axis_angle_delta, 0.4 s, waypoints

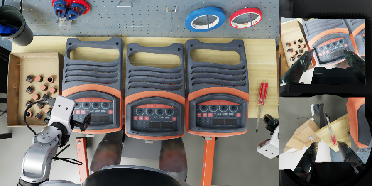R 154 -418 81, 37 -14 -92, 47 88 6, 52. L 165 206 152, 51 -16 -85, -31 -95 -1, 82. Camera 153 0 855, 10 2 -99, 3 -100 -2

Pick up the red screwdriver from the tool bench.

right position: -0.6 -0.4 -1.0; rotation: -0.50 0.17 0.85 6.3
left position: -0.1 -0.3 0.1; rotation: -0.98 0.18 0.08 0.3
